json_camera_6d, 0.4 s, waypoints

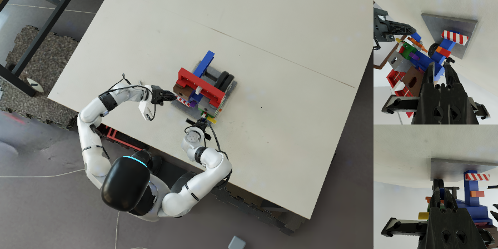R 69 -16 1355, 33 -49 80, -89 -45 9, 10. L -53 -111 1329, 83 1 56, -48 -50 72, 22. Camera 1398, 0 -23 -97
{"right": {"position": [0.069, -0.016, 1.355], "rotation": [-0.313, 0.745, 0.589, -0.889, -0.448, 0.094], "gripper": 0.010}, "left": {"position": [-0.053, -0.111, 1.329], "rotation": [-0.288, 0.867, 0.406, -0.481, -0.497, 0.722], "gripper": 0.022}}

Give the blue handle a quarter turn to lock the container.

{"right": {"position": [0.081, -0.012, 1.355], "rotation": [-0.150, 0.802, 0.578, -0.976, -0.215, 0.046], "gripper": 0.000}, "left": {"position": [-0.053, -0.111, 1.329], "rotation": [-0.288, 0.868, 0.405, -0.481, -0.497, 0.722], "gripper": 0.023}}
